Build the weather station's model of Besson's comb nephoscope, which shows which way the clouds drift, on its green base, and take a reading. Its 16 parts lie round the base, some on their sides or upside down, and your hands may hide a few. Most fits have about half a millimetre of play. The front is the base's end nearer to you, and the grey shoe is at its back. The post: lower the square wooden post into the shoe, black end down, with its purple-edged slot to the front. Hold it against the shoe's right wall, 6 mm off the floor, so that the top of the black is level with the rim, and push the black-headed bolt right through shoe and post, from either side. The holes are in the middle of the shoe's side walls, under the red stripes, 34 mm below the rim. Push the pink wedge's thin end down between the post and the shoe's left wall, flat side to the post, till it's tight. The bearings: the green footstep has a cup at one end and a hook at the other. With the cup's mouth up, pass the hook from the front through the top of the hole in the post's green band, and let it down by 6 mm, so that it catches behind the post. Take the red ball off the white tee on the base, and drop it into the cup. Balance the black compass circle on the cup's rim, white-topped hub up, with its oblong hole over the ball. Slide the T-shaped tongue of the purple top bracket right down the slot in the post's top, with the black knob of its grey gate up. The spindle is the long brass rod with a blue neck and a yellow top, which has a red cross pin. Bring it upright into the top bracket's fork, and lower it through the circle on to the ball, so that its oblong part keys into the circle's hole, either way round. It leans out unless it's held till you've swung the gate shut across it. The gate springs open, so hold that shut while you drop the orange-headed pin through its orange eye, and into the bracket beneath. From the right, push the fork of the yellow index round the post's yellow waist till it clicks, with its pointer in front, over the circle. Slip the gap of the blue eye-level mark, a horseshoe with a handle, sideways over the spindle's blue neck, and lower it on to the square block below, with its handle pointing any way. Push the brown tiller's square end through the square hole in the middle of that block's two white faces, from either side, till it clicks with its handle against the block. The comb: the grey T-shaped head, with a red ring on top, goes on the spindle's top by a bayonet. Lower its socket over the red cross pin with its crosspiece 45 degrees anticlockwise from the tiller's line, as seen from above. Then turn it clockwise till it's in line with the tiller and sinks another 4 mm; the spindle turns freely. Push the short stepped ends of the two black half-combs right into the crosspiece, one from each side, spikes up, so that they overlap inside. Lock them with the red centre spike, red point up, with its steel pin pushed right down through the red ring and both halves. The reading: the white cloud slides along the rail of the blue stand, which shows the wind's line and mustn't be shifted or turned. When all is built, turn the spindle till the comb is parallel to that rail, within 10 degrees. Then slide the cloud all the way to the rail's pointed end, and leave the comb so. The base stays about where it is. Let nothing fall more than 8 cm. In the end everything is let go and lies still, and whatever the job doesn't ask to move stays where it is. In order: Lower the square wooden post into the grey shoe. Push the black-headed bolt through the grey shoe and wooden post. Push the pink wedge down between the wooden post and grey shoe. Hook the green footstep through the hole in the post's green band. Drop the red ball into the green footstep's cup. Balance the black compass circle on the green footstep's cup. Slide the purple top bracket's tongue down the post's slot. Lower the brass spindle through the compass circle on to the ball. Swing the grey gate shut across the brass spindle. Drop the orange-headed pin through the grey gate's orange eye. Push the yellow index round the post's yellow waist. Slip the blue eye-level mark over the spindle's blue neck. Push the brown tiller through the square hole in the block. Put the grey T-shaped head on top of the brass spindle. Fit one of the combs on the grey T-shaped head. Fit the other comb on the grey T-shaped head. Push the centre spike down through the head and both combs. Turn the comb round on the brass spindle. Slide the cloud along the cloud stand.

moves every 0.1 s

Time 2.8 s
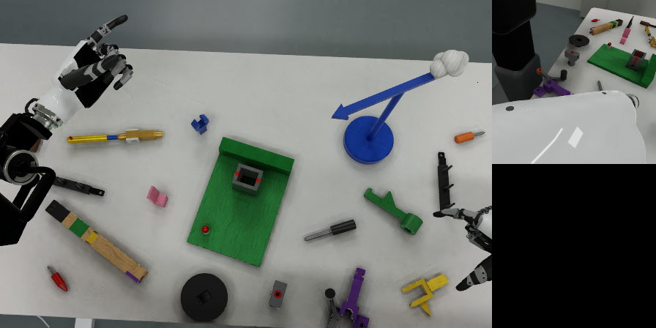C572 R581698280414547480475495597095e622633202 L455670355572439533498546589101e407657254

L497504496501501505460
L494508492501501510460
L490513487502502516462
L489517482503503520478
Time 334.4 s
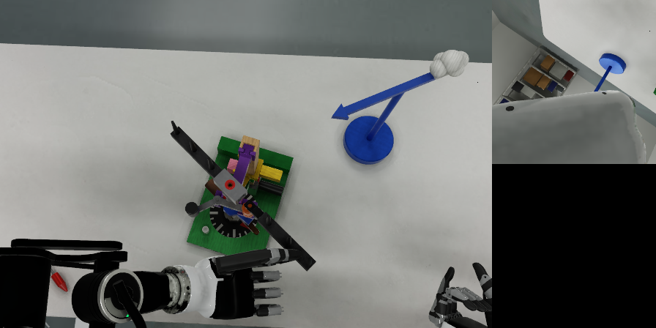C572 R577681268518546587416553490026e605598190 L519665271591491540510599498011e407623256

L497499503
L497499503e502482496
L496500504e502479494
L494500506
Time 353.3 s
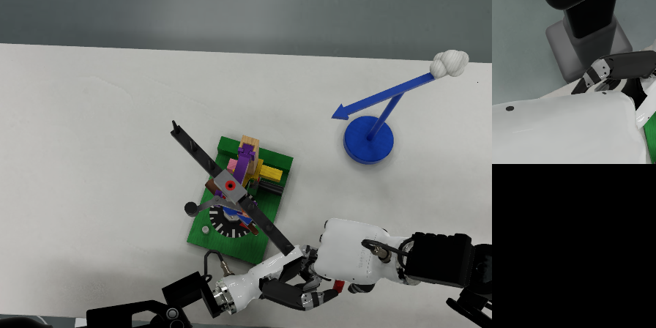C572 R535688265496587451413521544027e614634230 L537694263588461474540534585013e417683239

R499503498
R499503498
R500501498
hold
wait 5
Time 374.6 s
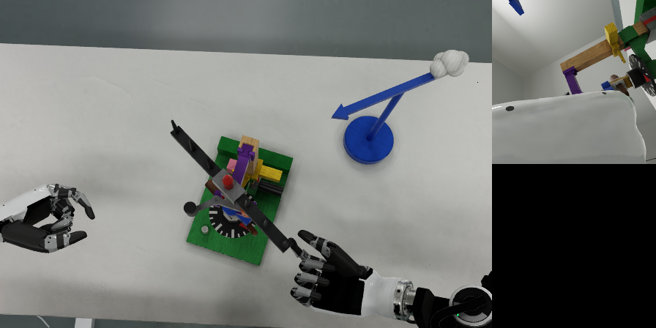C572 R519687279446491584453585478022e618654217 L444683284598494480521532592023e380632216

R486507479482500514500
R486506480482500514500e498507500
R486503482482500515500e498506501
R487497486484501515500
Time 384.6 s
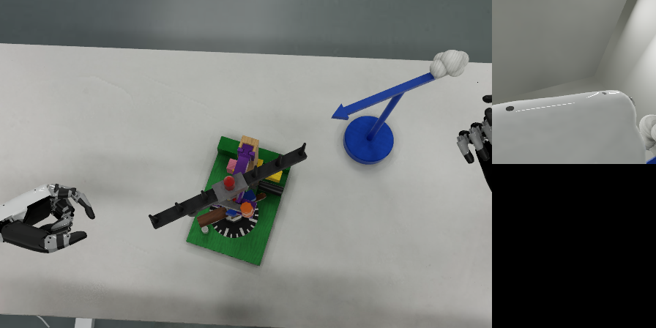C572 R582654320459425552522547585022e620654206 L444683284598494480521532592024e380632216

R511496511509502479500
R511499512509502479500
R511501514509502479500
R510504514508501480500
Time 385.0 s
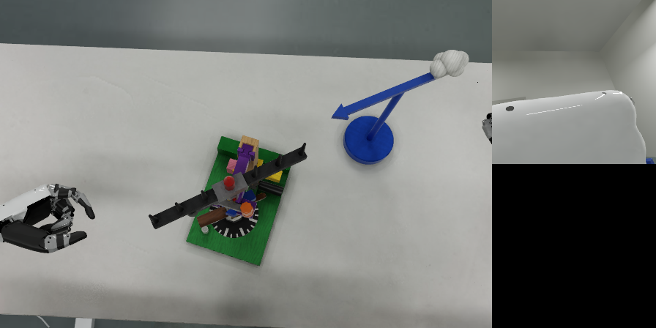C572 R587654324438436545537527589022e620654210 L444683284598494480521532592024e380632216

R510505514507500479500
R509508515506499479500
R509509516506499479500
R507512517505498478500
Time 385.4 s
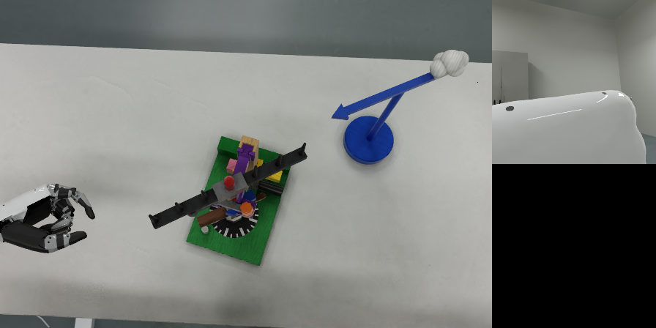C572 R592660331417461540542504591022e618654217 L444683284598494480521532592024e380632216

R506513518504497478500
R505513518503496479500
R504514517501495479500
R502512517500494479500
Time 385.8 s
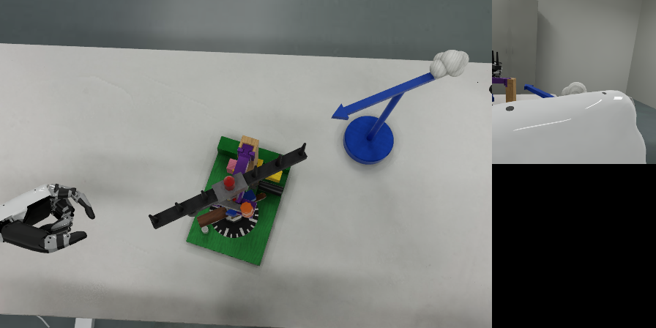C572 R595668337406491533534491594022e614653227 L444683284598494480521532592024e380632216

R501510517500494479500
R499505516499493481500
R498502515498493482500
R497495513499495485500
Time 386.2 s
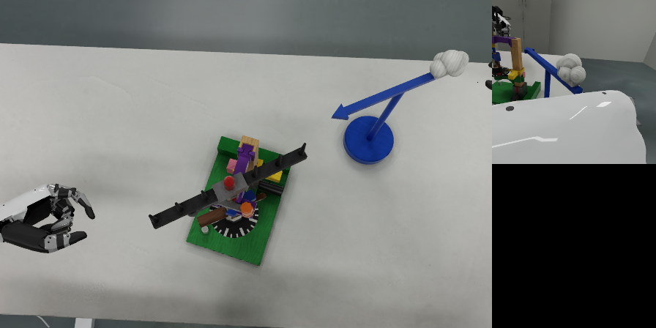C572 R596673343405520524522487597022e608649238 L444683284598494480521532592024e380632216

R494491509499496489500
R490493506500497493500
R487494505500498497500
R485497503
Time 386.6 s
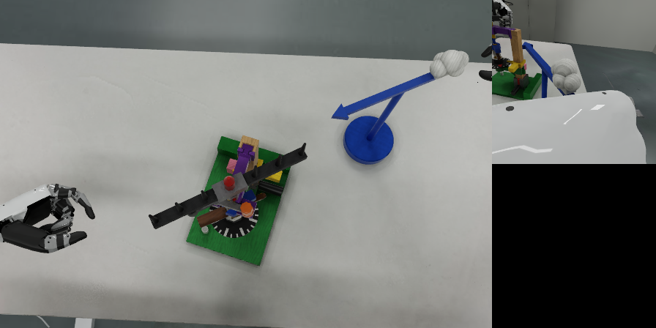C572 R592671345407529521517487598022e605646242 L444683284598494480521532592024e380632216

R485497502
R493498501
R500500499
hold
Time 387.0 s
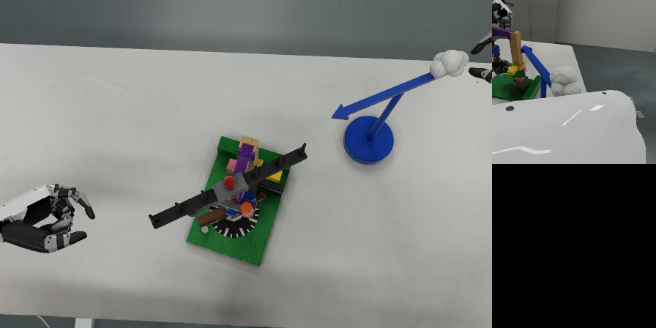C572 R589670346406529520517487598022e606645241 L444683284598494480521532592024e380632216

hold
hold
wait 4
R498500499
R496500498
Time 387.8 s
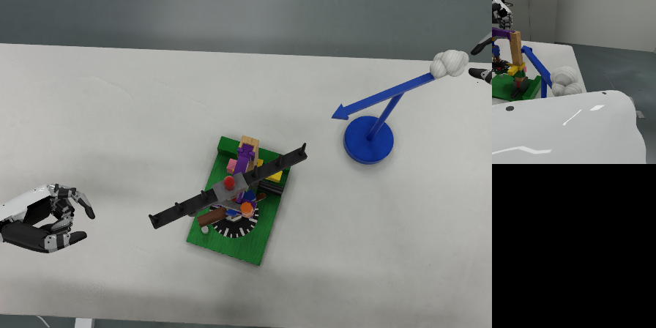C572 R588670346406529520517487598022e606645241 L444683284598494480521532592024e380632216

R494500497
R493500496
R492500495
R491501495
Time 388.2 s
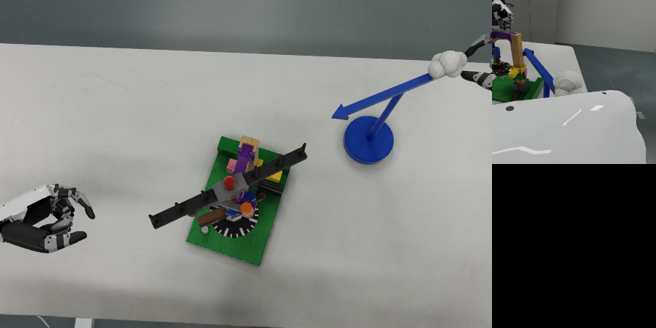C572 R585670344406529520517487598022e608645238 L444683284598494480521532592024e380632216

R486501493
R481501490
R477501487
R475501486
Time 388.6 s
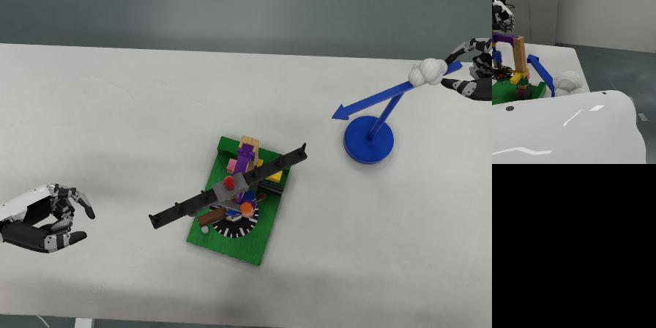C572 R576670341407529521517487598022e612645233 L444683284598494480521532592024e380632216

R474501486
R474501486
R474501486
R474500487
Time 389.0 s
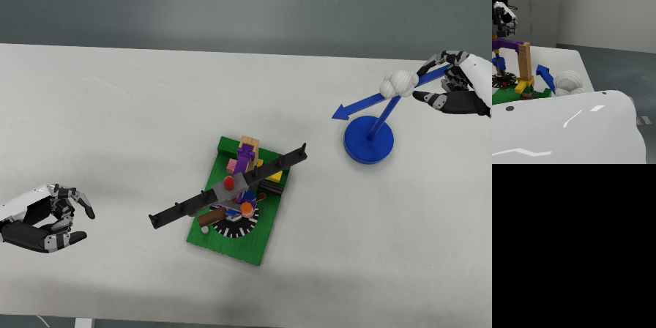C572 R565670336407529521518487598023e614644230 L444683284598494480521532592024e380632216

R478500489
R482500491
R487500493
R488500494
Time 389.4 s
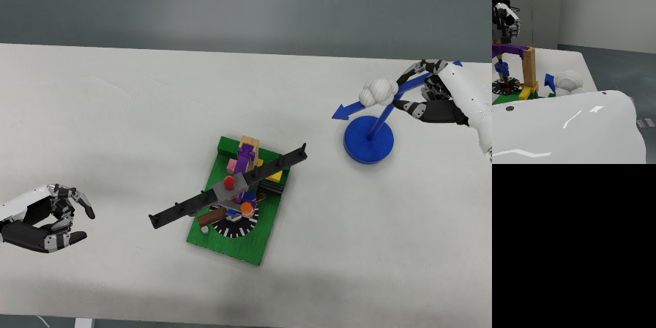C572 R558670333407529520517487598023e614644229 L444683284598494480521532592024e380632216

R490500495
R491500496
R493500497
R494500497
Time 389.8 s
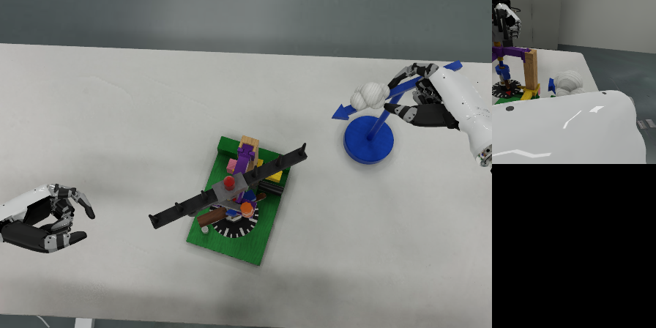C572 R555670331407529520517487598023e614644229 L444683284598494480521532592024e380632216

R496500498
R498501499
hold
hold
R498500499
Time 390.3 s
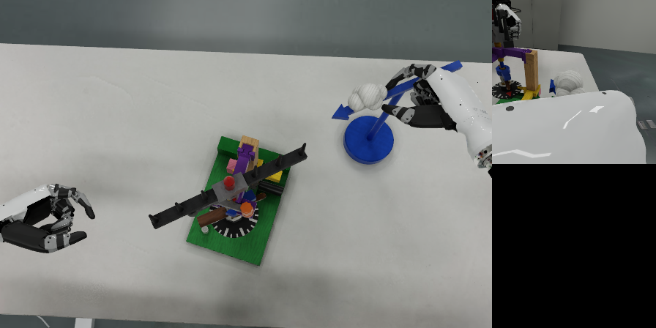C572 R554670331407529520517487598023e614644229 L444683284598494480521532592024e380632216

R497500499
R498500499
hold
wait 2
R504500502
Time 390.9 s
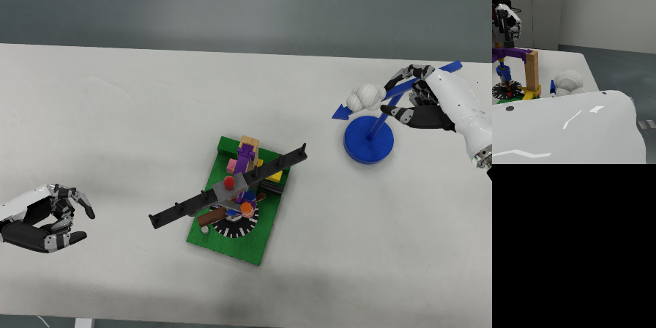C572 R554670331406529520517487598023e614644229 L444683284598494480521532592024e380632216

R509500505
R512494505
R510488503
R514484500501500498500
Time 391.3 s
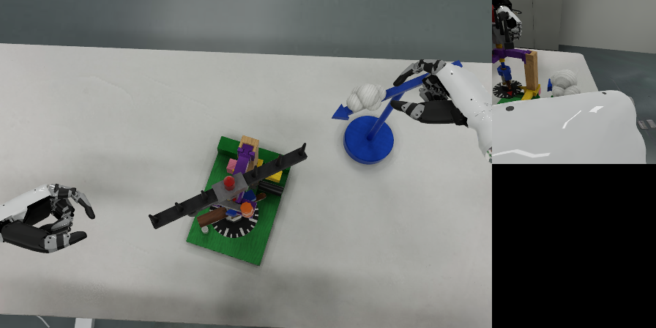C572 R558667332406530519516488598023e615643228 L444683284598494480521532592024e380632216

R517485497500500496500
R527497486498498492500
R534510476497496489500
R540516465496496489500
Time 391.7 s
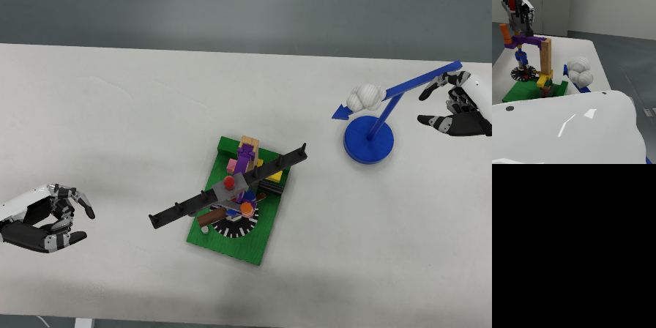C572 R566667326409539514511489599023e617639223 L444683284598494480521532592024e380632216

R542517458494496490500
R543515454494497493500
R541512451494497495500
R533510459494499497500
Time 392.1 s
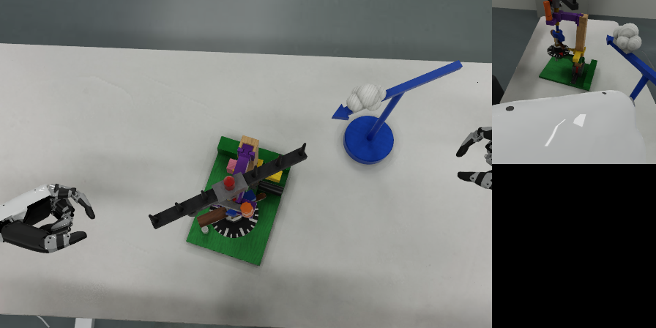C572 R580673306413548503502496600023e621632207 L444683284598494480521532592024e380632216

R525506470496501499500
R519506473496500499500
R518506473496500499500
R517506473497500500500
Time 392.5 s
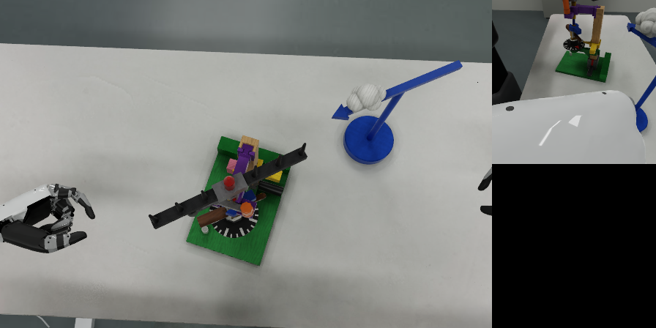C572 R588676293413549500501502600023e620626198 L444683284598494480521532592024e380632216

R516507473497500500500
R515507474496500499500
R515506474496500500500
R514507472496501501500
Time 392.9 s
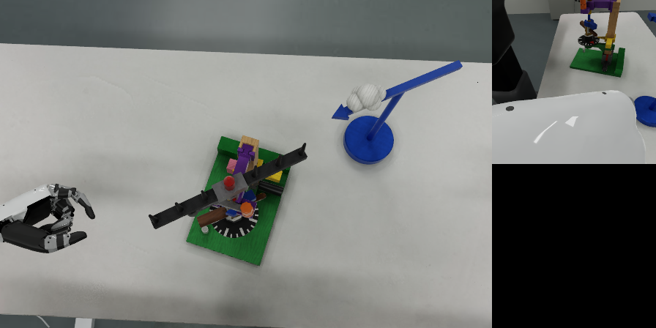C572 R592678283412548496500507600023e619622192 L444683284598494480521532592024e380632216

R514509471496501500500
R509505483
R505502495
hold
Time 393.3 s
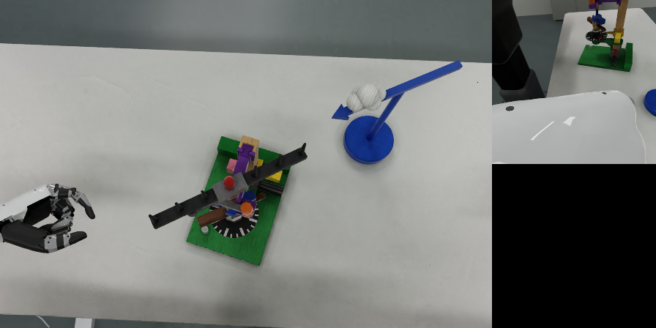C572 R595680276412547495500510599023e617619189 L444683284598494480521532592024e380632216

hold
hold
hold
hold
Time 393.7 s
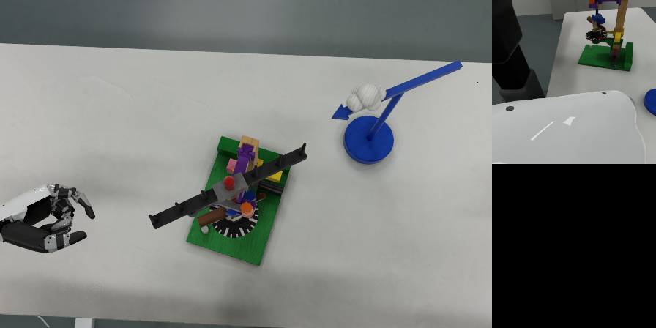C572 R595680276412547496500510599023e617619189 L444683284598494480521532592024e380632216

hold
hold
hold
hold
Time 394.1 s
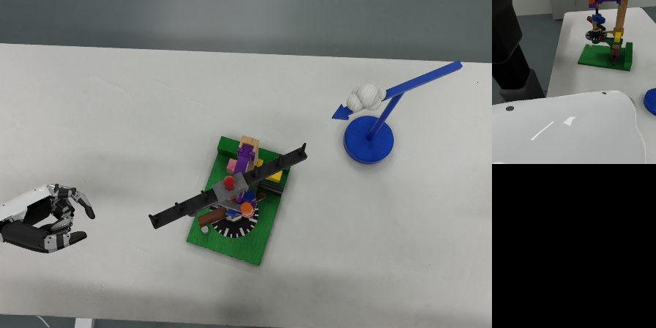C572 R595680276412547496500510599023e617619189 L444683284598494480521532592024e380632216

hold
hold
hold
hold
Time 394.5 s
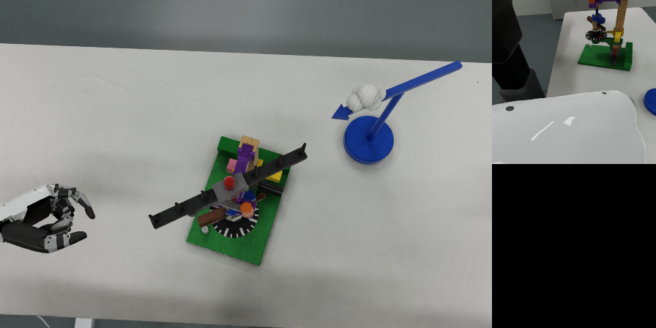C572 R595680276412547496500510599023e617619189 L444683284598494480521532592024e380632216

done
